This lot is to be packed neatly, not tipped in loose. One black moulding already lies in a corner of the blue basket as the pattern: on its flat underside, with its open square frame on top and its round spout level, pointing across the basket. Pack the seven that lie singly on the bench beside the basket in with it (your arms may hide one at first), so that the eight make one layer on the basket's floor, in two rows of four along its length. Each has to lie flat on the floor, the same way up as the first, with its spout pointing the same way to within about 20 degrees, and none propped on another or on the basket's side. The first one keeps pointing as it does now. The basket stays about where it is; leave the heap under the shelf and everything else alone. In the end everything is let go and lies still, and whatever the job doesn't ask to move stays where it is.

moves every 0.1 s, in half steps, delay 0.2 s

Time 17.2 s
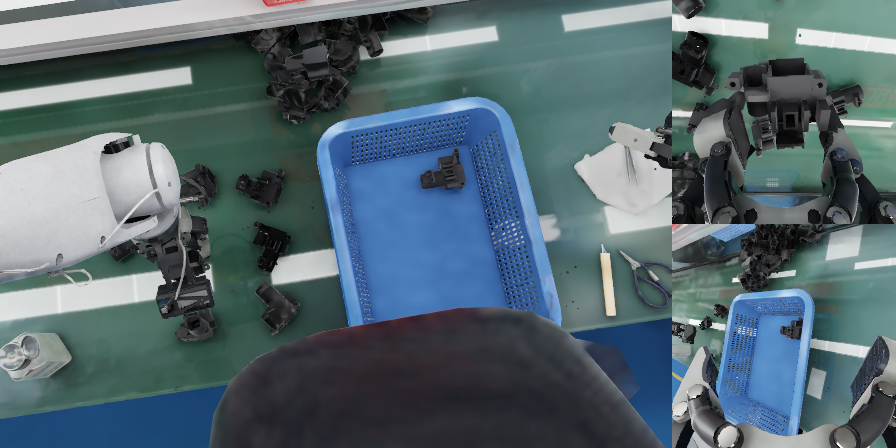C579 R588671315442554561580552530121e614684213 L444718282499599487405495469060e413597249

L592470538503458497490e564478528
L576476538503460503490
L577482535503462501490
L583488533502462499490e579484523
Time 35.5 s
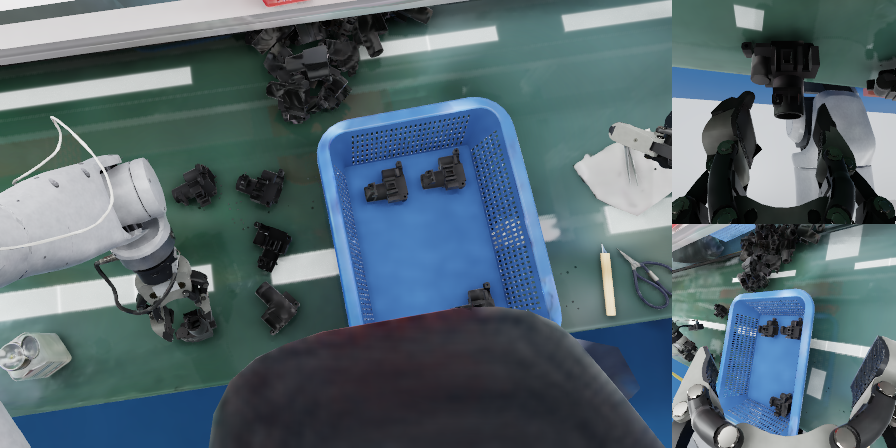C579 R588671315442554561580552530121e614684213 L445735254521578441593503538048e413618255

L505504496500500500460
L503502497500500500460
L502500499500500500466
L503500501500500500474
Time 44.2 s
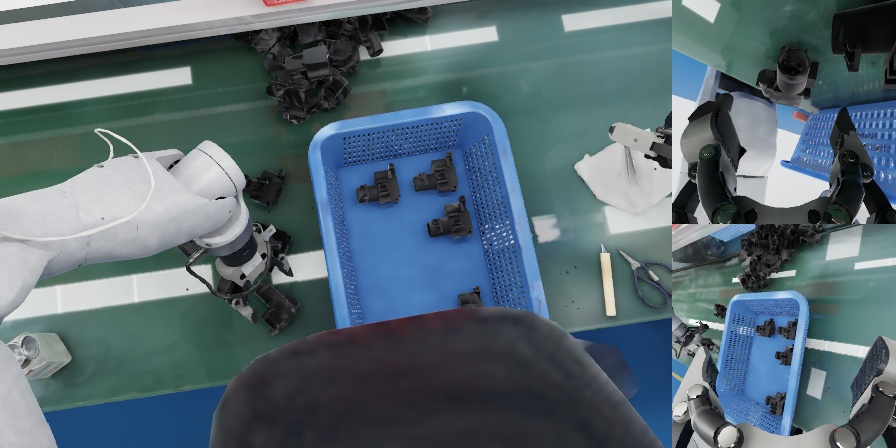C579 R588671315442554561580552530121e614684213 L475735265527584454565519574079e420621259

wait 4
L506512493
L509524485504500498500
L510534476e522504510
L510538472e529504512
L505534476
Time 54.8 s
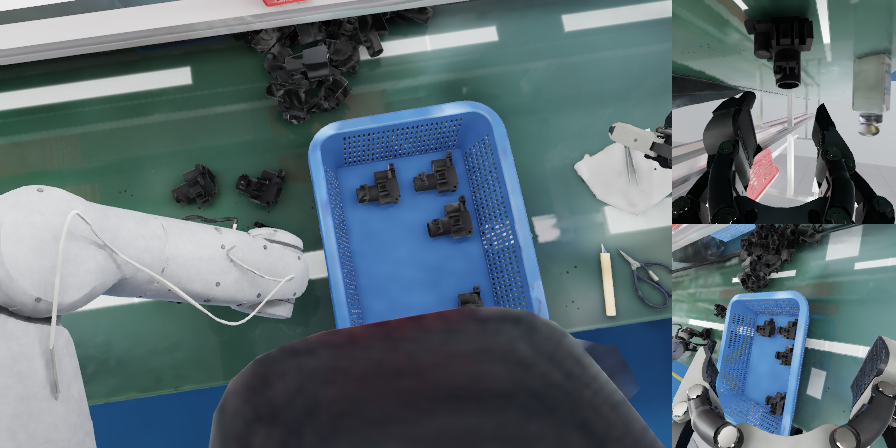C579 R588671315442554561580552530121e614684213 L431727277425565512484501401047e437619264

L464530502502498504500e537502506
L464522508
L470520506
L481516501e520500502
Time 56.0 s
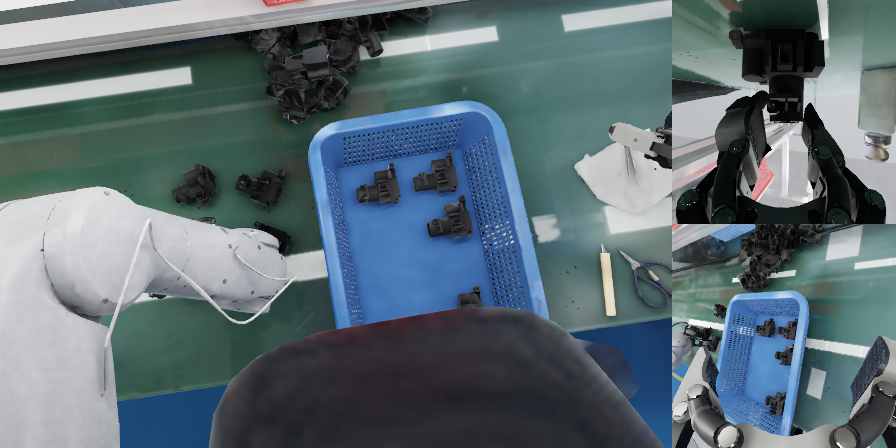C579 R588671315442554561580552530121e614684213 L421734278423563512487503401028e445620265

hold
L500488500
L500476500
L511448500499500498490
L519426499500500496490e513420490
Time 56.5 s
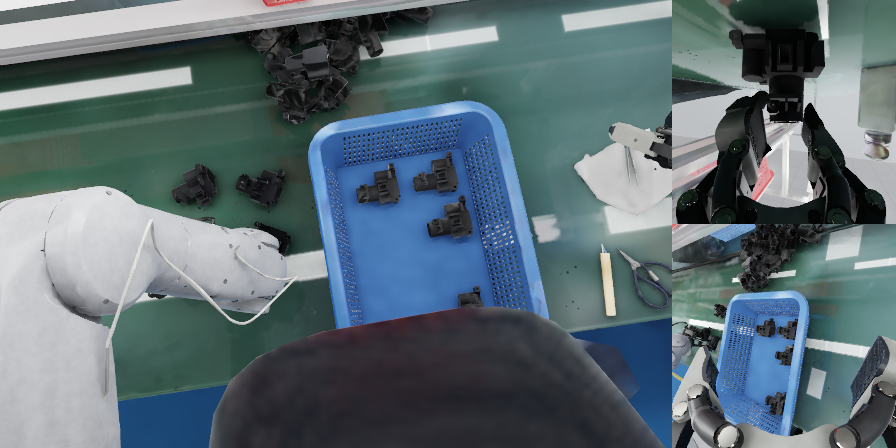C579 R588671315442554561580552530121e614684213 L421733278423563512487503401028e445618265

L549408503504498483490e506390478
L571400505504498474490
L598410507506498463490
L612424503506496456490
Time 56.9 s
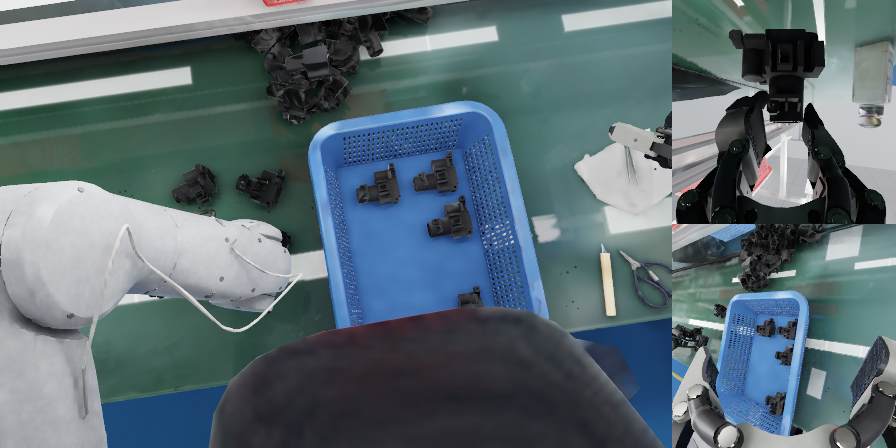C579 R588671315442554561580552530121e614684213 L428719277428568511488504401028e445603262

L622442501505496455490
L627454503505496455490
L632468499505494455490
L634476500505494455490
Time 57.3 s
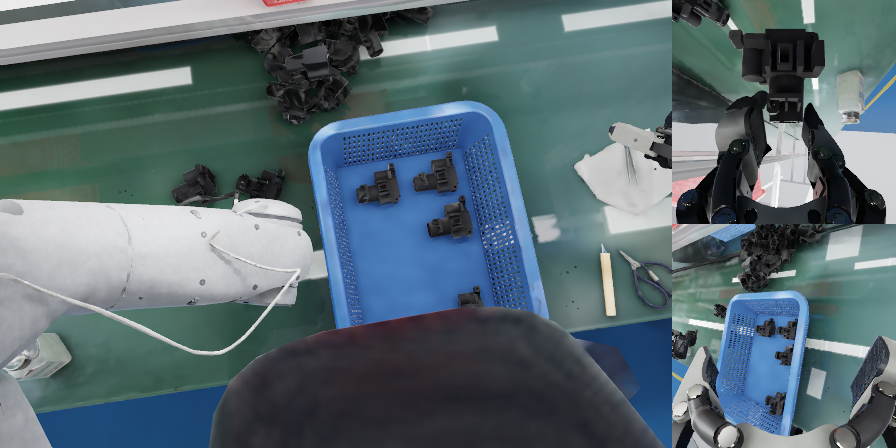C579 R588671315442554561580552530121e614684213 L451705277451587512494510401028e438587255

L634488498502494454490
L636496498500494454490
L635506496499494455490
L636512498499494455490
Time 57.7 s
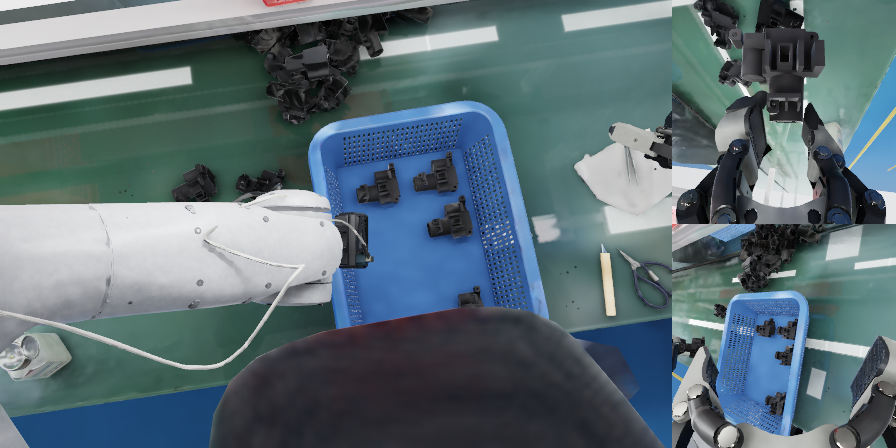C579 R588671315442554561580552530121e614684213 L478701277481597513502513401028e434586253

L632524495497494456490
L631534493497494456490
L629548492496494454490
L624558492494494455490
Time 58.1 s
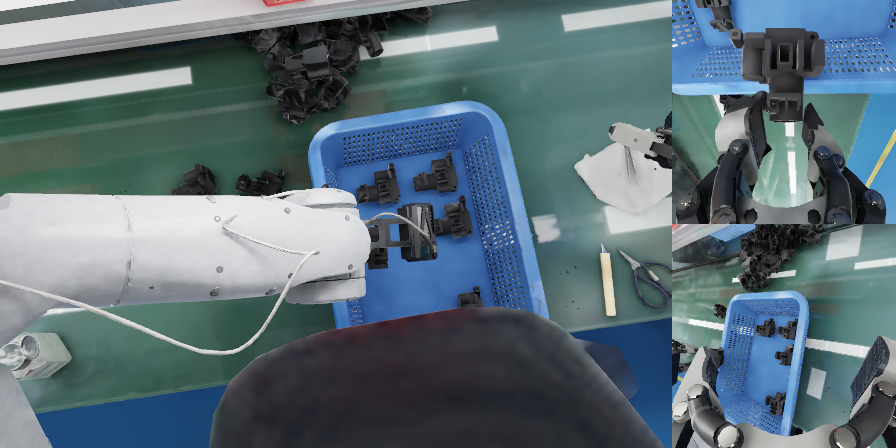C579 R588671315442554561580552530121e614684213 L506704277513598512511511401028e435595258

L614572492494494459490
L609580491494496464490
L582580490494498476490
L561576490497498488490
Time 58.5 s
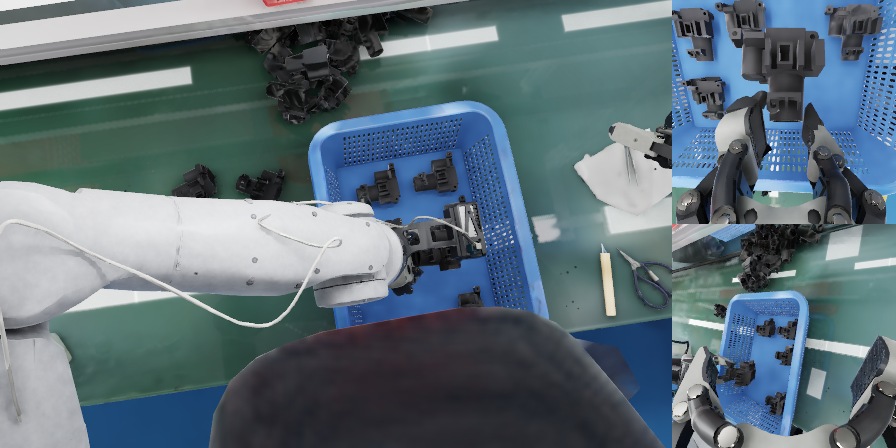C579 R588671315442554561580552530121e614684213 L531715277543590511518504402028e439612263

L534558494
L517540493
L506520498
L505508496
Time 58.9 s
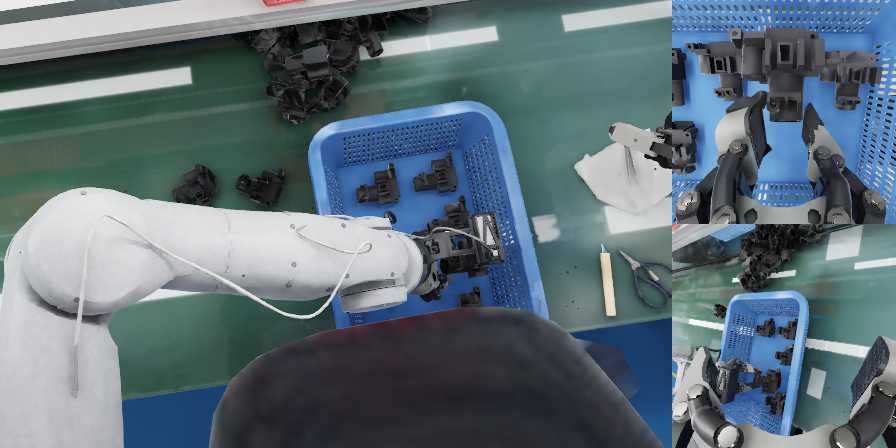C579 R588671315442554561580552530121e614684213 L541728277550586511520501402028e446625265

hold
hold
hold
L501514497
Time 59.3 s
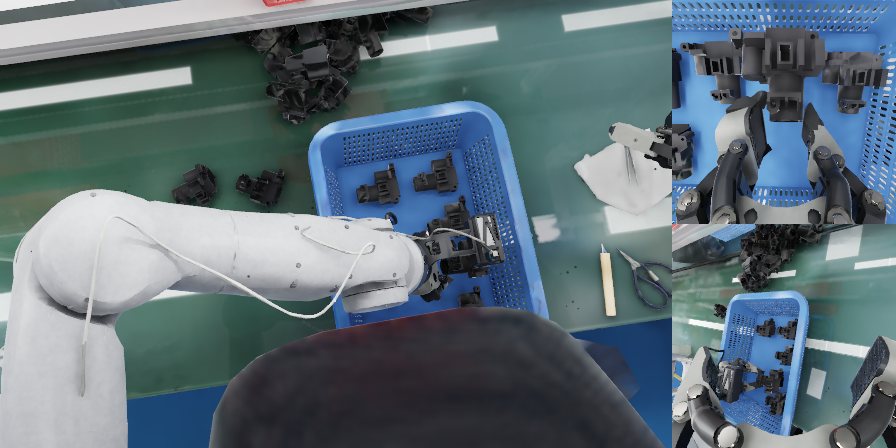C579 R588671315442554561580552530121e614684213 L542730276550586511520501402028e447627265

L501528497
L500540496
L500546496
L498542496
L499536498
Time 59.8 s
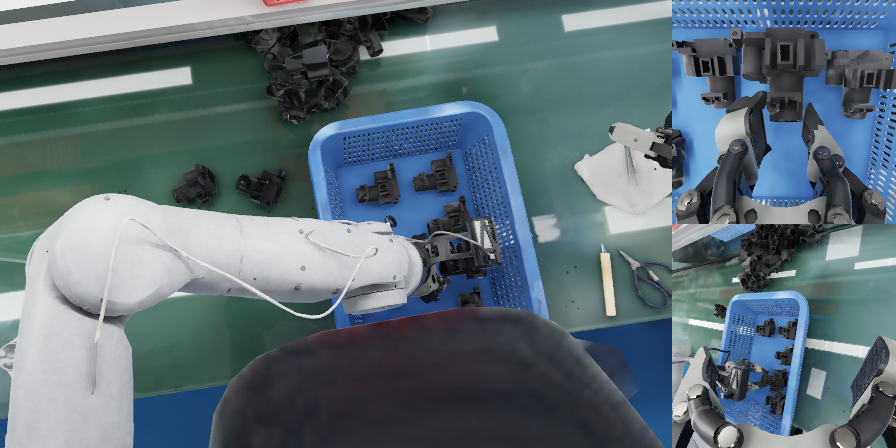C579 R588671315442554561580552530121e614684213 L542736276550586511519501402028e449631265

L501522497
L501514497
L502508499499502498519
L500504500499502498519
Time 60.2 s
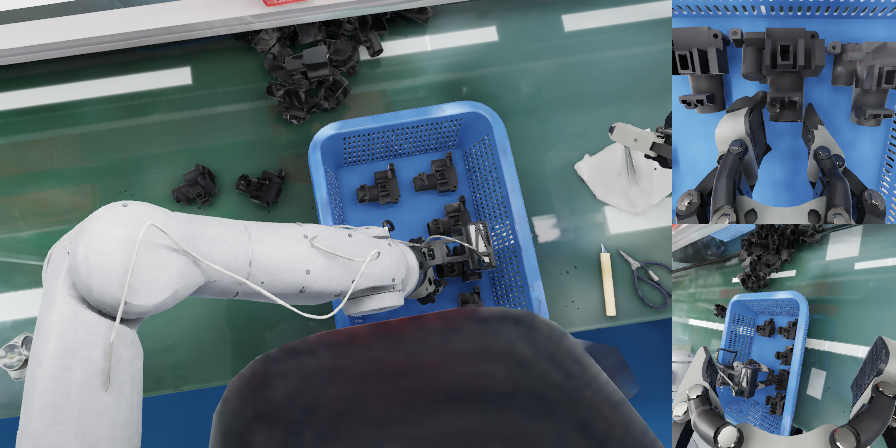C579 R588671315442554561580552530121e614684213 L542741276550586511519501402028e450635264

L497502499500500500516
hold
hold
hold
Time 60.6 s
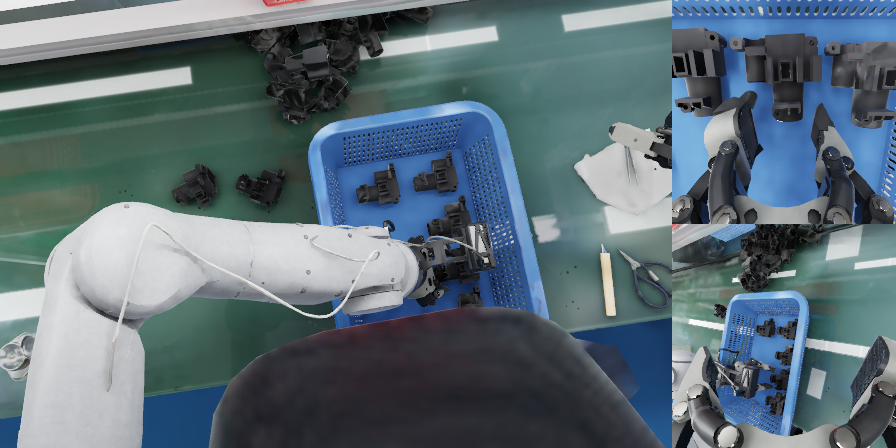C579 R588671315442554561580552530121e614684213 L542742276551585510519500402045e450635264

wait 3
L494490500
L487478499
L469448498
L455426497
L432406509500498500514
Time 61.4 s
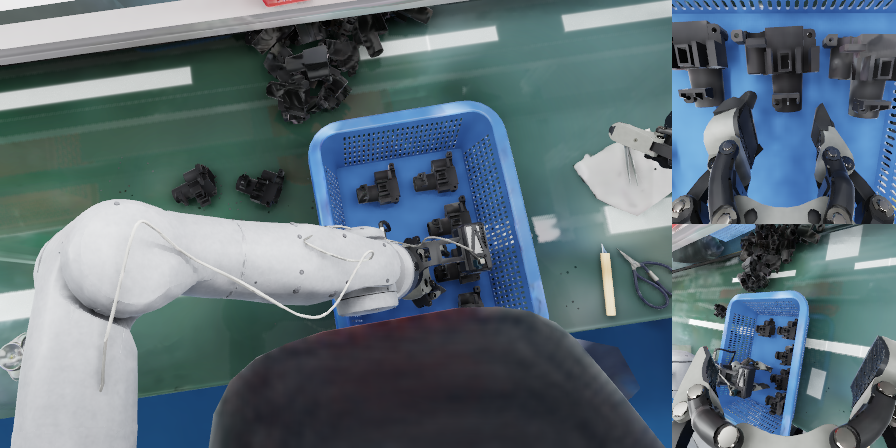C579 R588671315442554561580552530121e614684213 L539739275551586510519500402045e447632264

L416396516500498500514
L398410536492482508527
L391430550486466512520
L386454560483456516530
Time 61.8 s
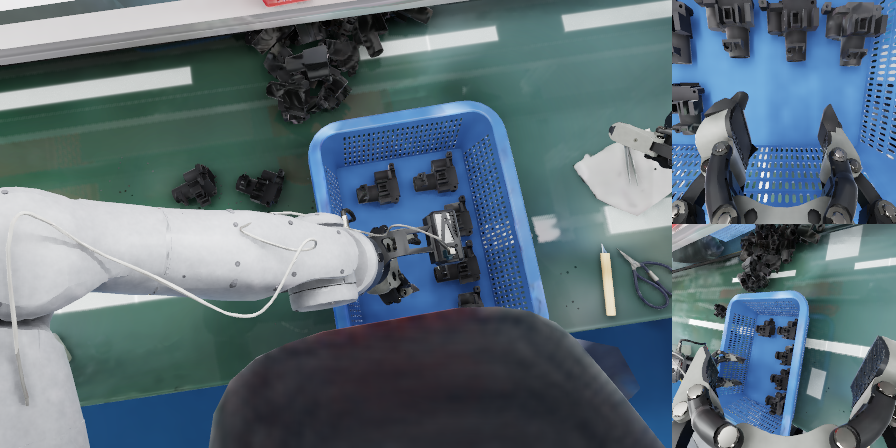C579 R588671315442554561580552530121e614684213 L524722277549586510522499402062e432618263

L386470560483452516520
L384488564485448517512
L381498563485446517500
L382516560488444518500
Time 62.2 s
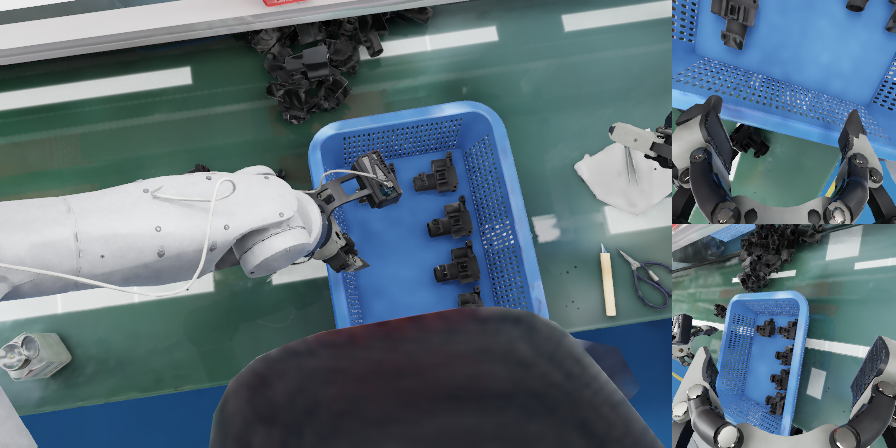C579 R588671315442554561580552530121e614684213 L501714288536593512552491415094e419609257

L385528561490444517500
L396554552492444516500
L406574550494444516500
L442588533494460511500
